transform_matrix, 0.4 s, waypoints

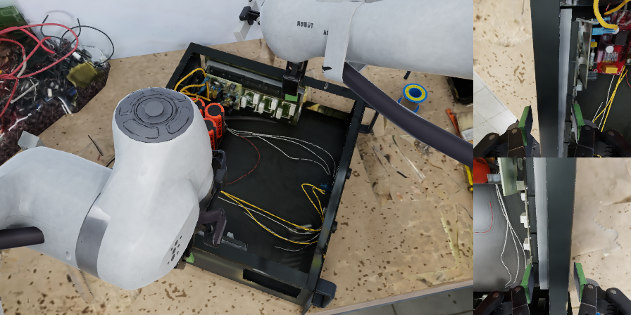R 709 -180 104, 0 0 -100, 88 -48 -1, 54. L 436 57 114, 1 0 -100, 88 -48 0, 53. Camera 204 30 771, 48 -9 -87, -19 -98 0
right matrix: 0.482 0.876 -0.003 0.709 0.876 -0.482 0.005 -0.180 0.002 -0.005 -1.000 0.104; gripper: 0.054
left matrix: 0.480 0.877 0.006 0.436 0.877 -0.480 0.002 0.057 0.004 0.004 -1.000 0.114; gripper: 0.053

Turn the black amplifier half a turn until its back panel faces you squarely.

right matrix: 0.482 0.876 -0.003 0.711 0.876 -0.482 0.005 -0.180 0.002 -0.005 -1.000 0.103; gripper: 0.011
left matrix: 0.479 0.878 0.007 0.436 0.878 -0.479 0.001 0.057 0.004 0.006 -1.000 0.114; gripper: 0.011
